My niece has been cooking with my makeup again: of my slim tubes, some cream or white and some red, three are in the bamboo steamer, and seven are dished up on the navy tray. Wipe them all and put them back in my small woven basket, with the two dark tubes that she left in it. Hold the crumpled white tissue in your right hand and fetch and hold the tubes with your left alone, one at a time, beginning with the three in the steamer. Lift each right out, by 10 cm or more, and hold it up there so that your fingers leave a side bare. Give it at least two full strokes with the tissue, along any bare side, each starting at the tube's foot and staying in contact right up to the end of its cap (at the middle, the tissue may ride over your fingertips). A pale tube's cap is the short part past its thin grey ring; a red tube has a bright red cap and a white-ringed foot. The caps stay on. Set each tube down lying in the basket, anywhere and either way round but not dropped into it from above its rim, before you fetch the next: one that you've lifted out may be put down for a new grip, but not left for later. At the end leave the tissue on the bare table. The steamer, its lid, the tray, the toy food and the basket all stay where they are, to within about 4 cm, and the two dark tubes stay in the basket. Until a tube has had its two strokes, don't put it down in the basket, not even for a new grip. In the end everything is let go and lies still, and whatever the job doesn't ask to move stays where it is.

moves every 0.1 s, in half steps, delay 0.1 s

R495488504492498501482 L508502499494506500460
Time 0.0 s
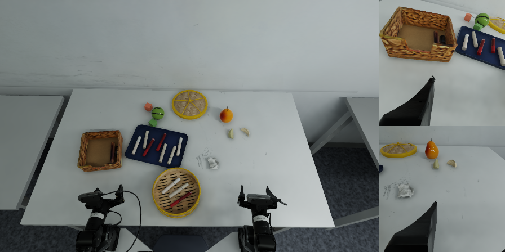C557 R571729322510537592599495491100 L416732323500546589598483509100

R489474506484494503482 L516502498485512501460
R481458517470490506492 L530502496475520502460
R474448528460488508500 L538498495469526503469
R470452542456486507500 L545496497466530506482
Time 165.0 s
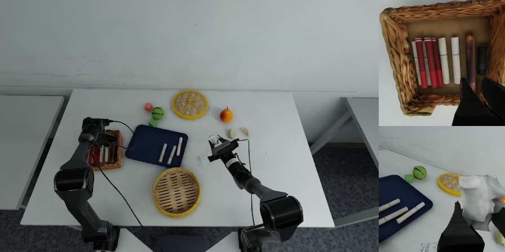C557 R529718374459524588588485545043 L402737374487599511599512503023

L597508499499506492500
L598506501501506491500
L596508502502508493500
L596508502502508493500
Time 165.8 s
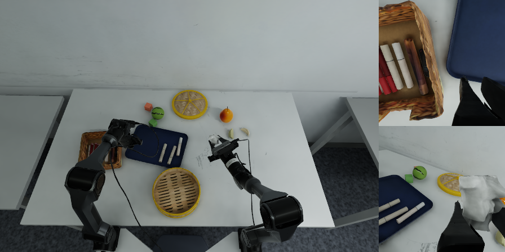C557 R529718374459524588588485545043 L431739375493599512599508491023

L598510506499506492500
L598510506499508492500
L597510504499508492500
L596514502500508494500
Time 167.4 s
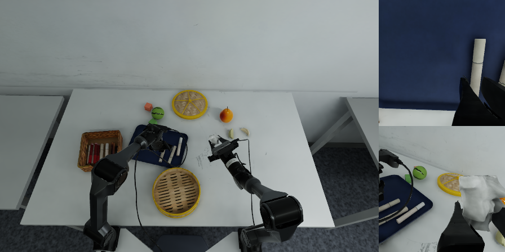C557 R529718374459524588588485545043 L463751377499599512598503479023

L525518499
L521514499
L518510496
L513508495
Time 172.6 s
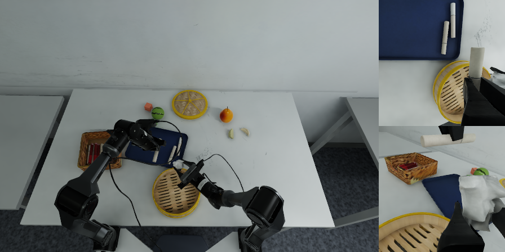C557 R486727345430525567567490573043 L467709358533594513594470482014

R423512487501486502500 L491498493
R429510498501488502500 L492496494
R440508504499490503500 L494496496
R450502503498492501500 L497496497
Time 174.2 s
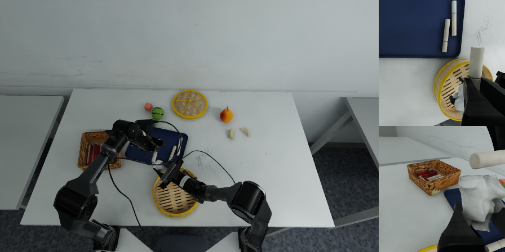C557 R466725345422523558558491581043 L466709357533594513594470483014

R493510498
R493506498
R495502498
R497500499
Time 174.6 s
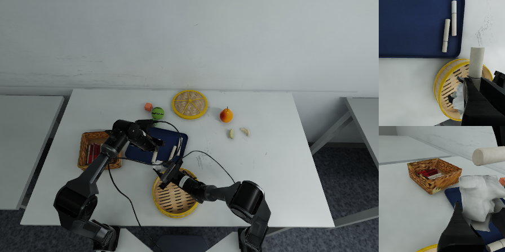C557 R466726345422524557557491582043 L466709357533594513594470483014

hold
hold
R492474496
R487448492
R491454493
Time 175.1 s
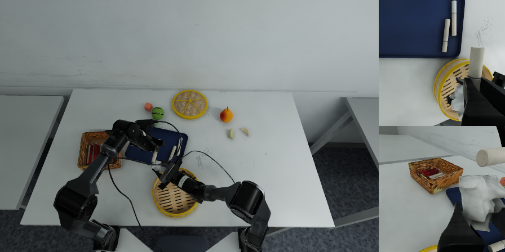C557 R464725344421525556556492582043 L466709357533594513594470483014

R499470498
R505480513
R507478525
R509478543
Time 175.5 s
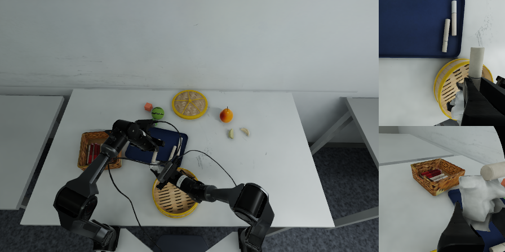C557 R464723344422527556556491582043 L466709357533594513594470483014

R511476562
R512476574
R514478580
R514478580
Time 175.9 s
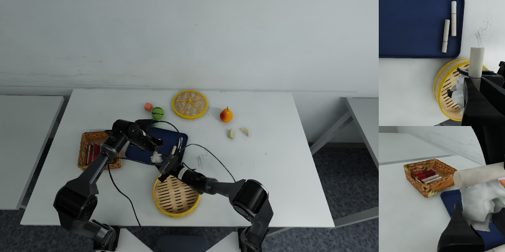C557 R465723354422527556556491582043 L466709357533594513594470482014

R514478580
R514478580
R517478583
R520504563 L499502498
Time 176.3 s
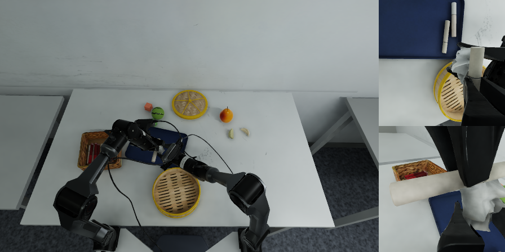C557 R467722367421527556556491583043 L466709357533594513594470483014

R523530541
R520540508
R514540485
R505526454
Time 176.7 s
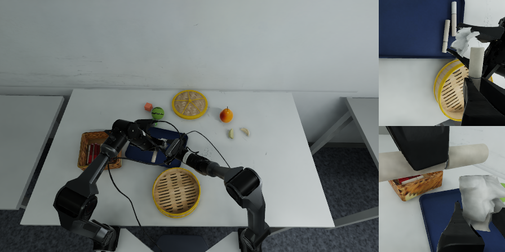C557 R470728370421525556556492582043 L466709357533594513594470483014

R498510435
R492498437
R494488434
R494484430503502503500
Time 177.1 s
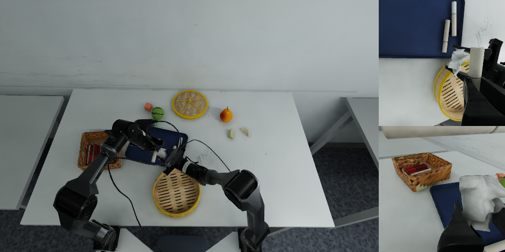C557 R468732359421527555555493583043 L466709357533594513594470483014

R497486437503504503500
R492474437503504503500
R490462436504504505500
R494466453503504503500
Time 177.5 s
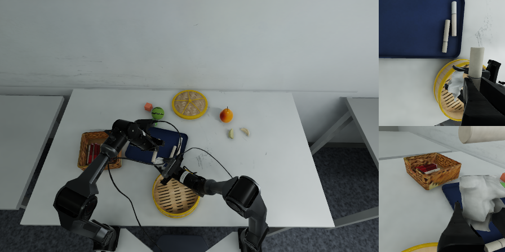C557 R465729347421526555555492583043 L466709357533594513594470483014

R495454474
R494440489
R499452496
R500470500
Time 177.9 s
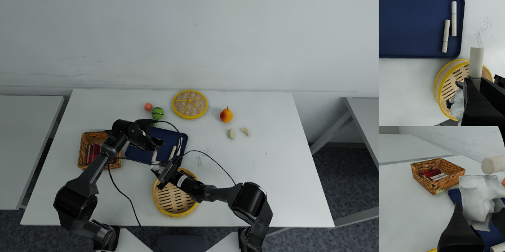C557 R464723343422527556556492582043 L466709357533594513594470483014

R505482513
R507480525504502505500
R509478543504500505500
R511478562504500505500
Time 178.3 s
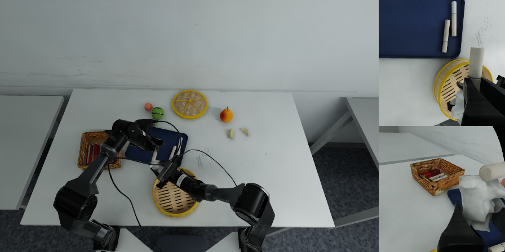C557 R464723345422527556556492582043 L466709357533594513594470483014

R512478574504502505500
R514478580504502505500
R514478580
R514478580
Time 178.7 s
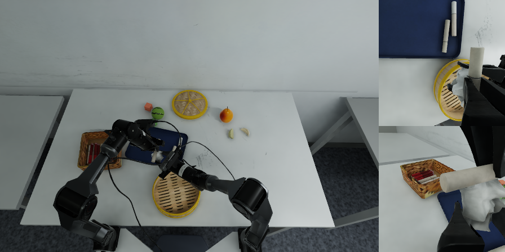C557 R466722357422527556556491582043 L466709357533594513594470483014

R514478580
R516476581
R524502562
R531528540
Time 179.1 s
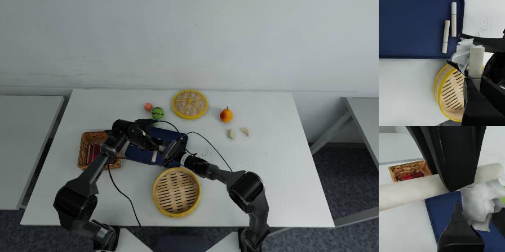C557 R468722369422527556556491583043 L466709357533594513594470483014

R553526517501508504500 L485506501501498502490
R573518502503514501500 L470510506499496504490
R585506495504520499500 L450514514500494506490
R592490497507522502500 L433514522503492508490
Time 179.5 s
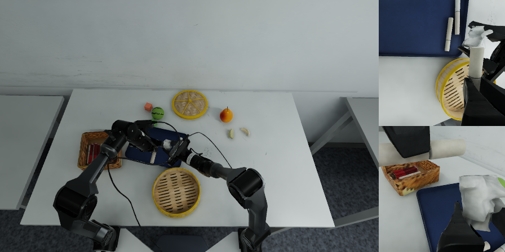C557 R477729370425528560560492580043 L463711357531594512594471485014

R594478503507524502500 L421518524501492510490
R595474504507524502500 L417518523502492512490
R594472509507524502500 L417518523502492512490
R594470509507524502500 L417520523502492512490
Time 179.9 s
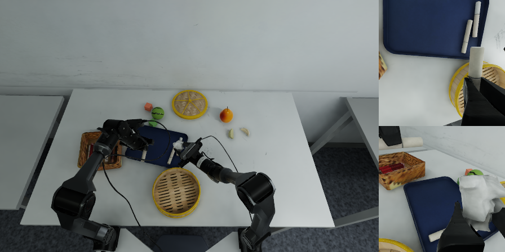C557 R492727370433527569569490572043 L450715360526596512596475490014

R595470511506524500500 L418522525502492512490
R595470511506524500500 L418524525501492515490
R596472508506524500500 L418526527501492515490
R596476508506526498500 L416524528503492514490
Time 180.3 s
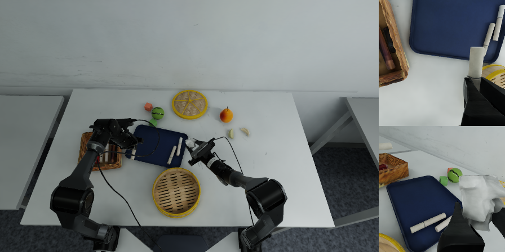C557 R506723372442526577577488563043 L437718363520597512598481495014

R596478508504526499500 L416524528503492514490
R596478508503524497500 L416524528502492512490
R598480506503524497500 L416524528502492512490
R597482504503524497500 L416524528503490514490
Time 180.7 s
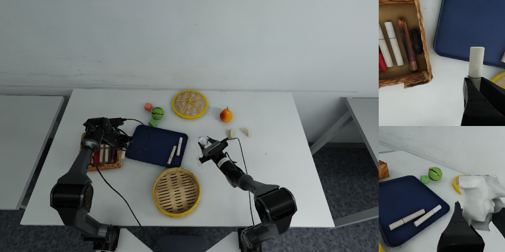C557 R521719374453525585585486551043 L424723366514598511599485500014

R563488499501516497500 L415522530503492514490
R533492497502508499500 L415522530503492514490
R513496495 L414520533503492514490
R509496497 L415516535503492516490
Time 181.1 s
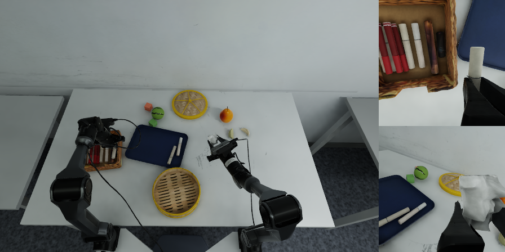C557 R528718374459525588588485546043 L412728369508599510599491505014

R509496497 L415516535505492515490
R507496495 L414516533505492515490
R505494496 L416524532505492515490
R504494499 L418530531503492516490
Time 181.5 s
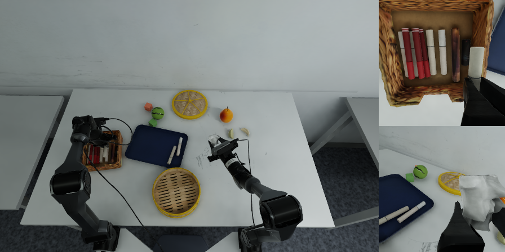C557 R529718374459525588588485545043 L399732372502600509599497510014

R502494499 L429542527503492514490
L437550525505494513490
L452554521505496509490
L467554514505500507490
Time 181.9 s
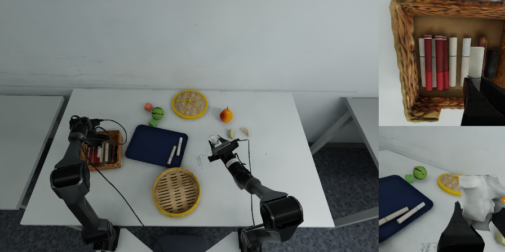C557 R529717374459524588588485545043 L390741375497600509599502514014

L476550511504500505490
L484530508504502505490
L486524509
L488520508
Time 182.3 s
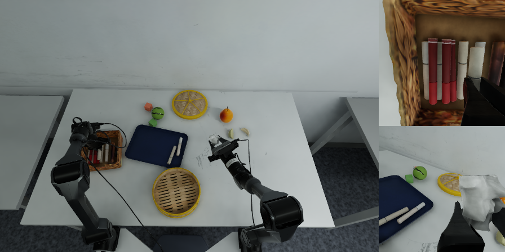C557 R529717374459524588588485545043 L388748376496600509599502514014

L487522507
L489520506
L489518506
L489516506
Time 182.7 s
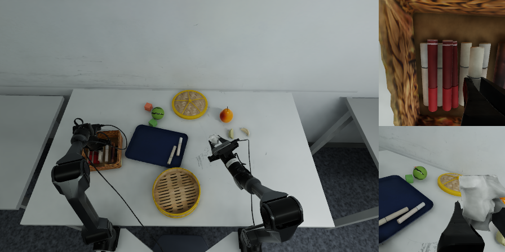C557 R529717374459524588588485545043 L388752376496599509599502514014

L489516506
L489514504
L489508506
L489504506
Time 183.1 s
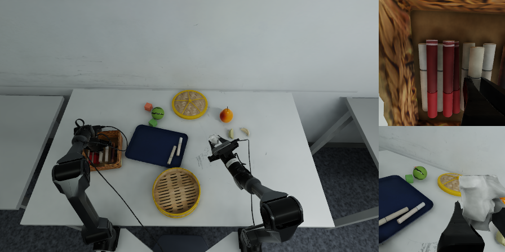C557 R529717374459524588588485545043 L388754376496599509599503514014

L489500506
L491500505
L491498505
L491498505
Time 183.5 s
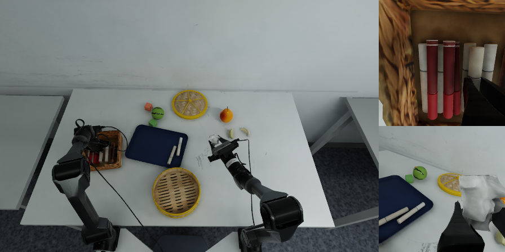C557 R529717374459524588588485545043 L388754376496599510599503514014

L493498505
L494500502
hold
hold
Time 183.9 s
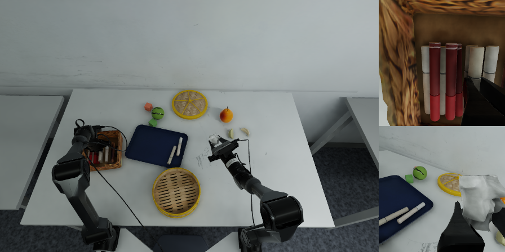C557 R529717374459524588588485545043 L387754376495599511599504514014

hold
hold
L500500500500500500514
L500500500500500500510
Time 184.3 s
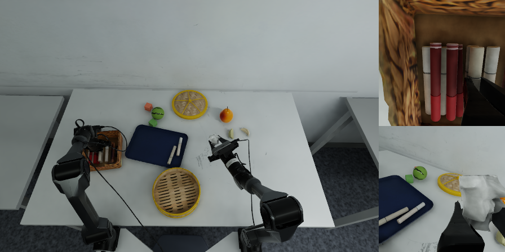C557 R529717374459524588588485545043 L387754376495599511599504514017

L500500500500500500506
hold
hold
hold
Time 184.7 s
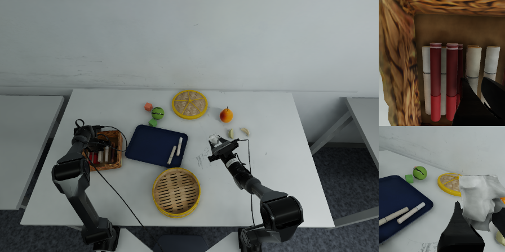C557 R529717374459524588588485545043 L387754376495599511599504514023

L501474497
L504450492
L517410488
L527380486502504499500
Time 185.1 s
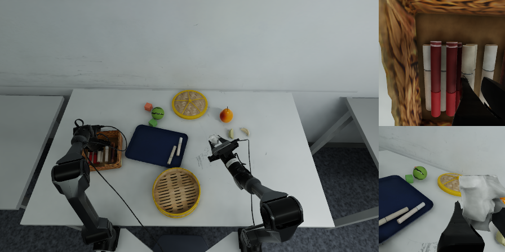C557 R529717374459524588588485545043 L387750375495599510599504514023

L552398490502508499500
L576432494501512497500
L590468498499512498500
L593486499499512498500
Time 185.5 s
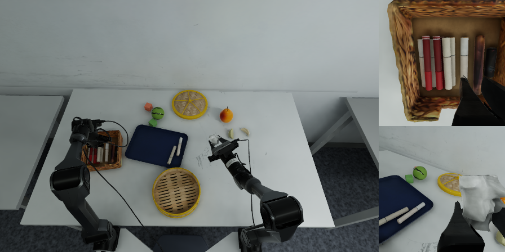C557 R529717374459524588588485545043 L396737374496599511600504508023

L592496497499510498500
L592500495499510498500
L590498498500510500500
L589498500502510499500
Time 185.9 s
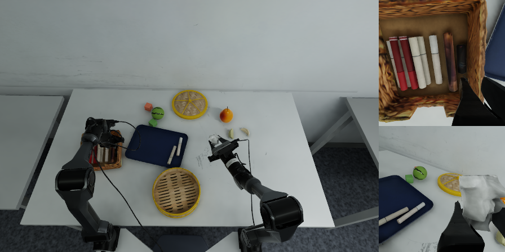C557 R529717374459524588588485545043 L411738374497599510600503501023

L590496502504510499500
L588498503504510499500
L590498502504510499500
L590500502502510499500
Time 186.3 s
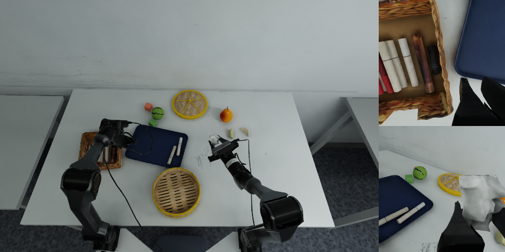C557 R529717374459524588588485545043 L425738374498599511600503495023

L590502502501510497500
L589502505501510497500
L591502506502510499500
L591500506502510499500
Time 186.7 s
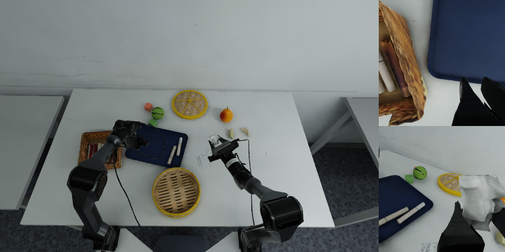C557 R529717374459524588588485545043 L439740374499599511599502488023

L591502504502510499500
L590502502501510497500
L589502500499510498500
L591502499499510498500
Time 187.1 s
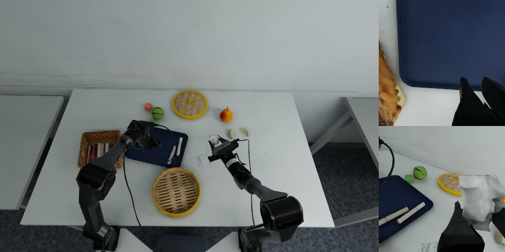C557 R529717374459524588588485545043 L454741375501599513598502482023

L590506498499510498500
L588512496498510501500
L558508496498506501500
L547516496498506501500
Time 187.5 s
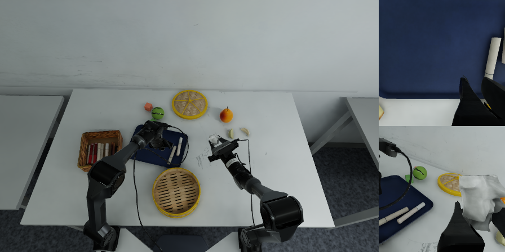C557 R529717374459524588588485545043 L467744376502599513597501476023

L544520497500506500500
L545524497500506500500
L535514498
L529512503
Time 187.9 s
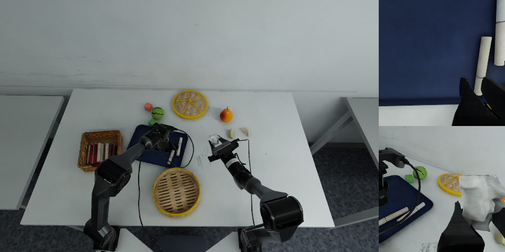C557 R529717374459524588588485545043 L472748374501599511596502473023

L525512504
L525514504503502497500
L524512502
L522510503
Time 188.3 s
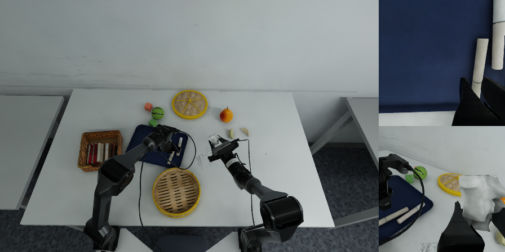C557 R529717374459524588588485545043 L474751375502599511596502472023

L522510501
L521512499
L522508501
L517504500
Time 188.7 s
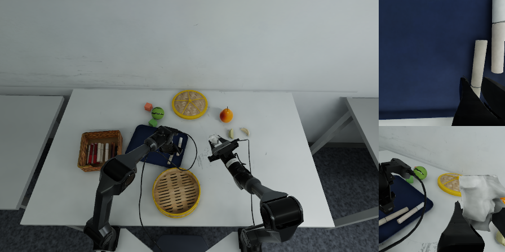C557 R529717374459524588588485545043 L476754375502599511596501472023

L515498501
L513496500
L511496500
L511496500
L511496500
L509496501
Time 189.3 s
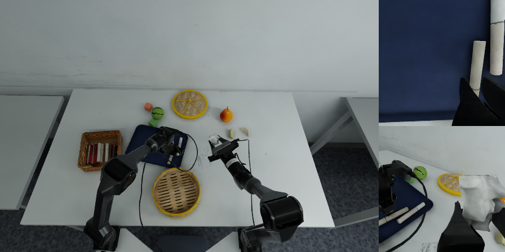C557 R529717374459524588588485545043 L477754375502599511596501472023

L507496502
L504496501
hold
hold
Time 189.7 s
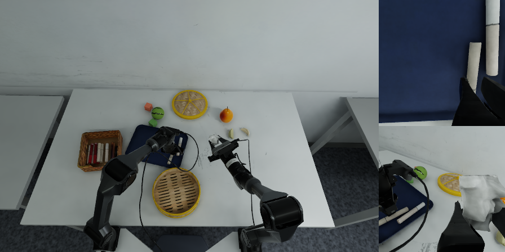C557 R529717374459524588588485545043 L478754375503599512596501472023

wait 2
L501504502
L503510503500502500500
L503510503
L506512504
L506514504
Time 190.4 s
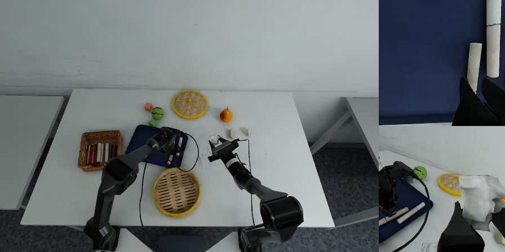C557 R529717374459524588588485545043 L478755375502599512596501472023

L506516506
L504518505
L503512503
L503512503
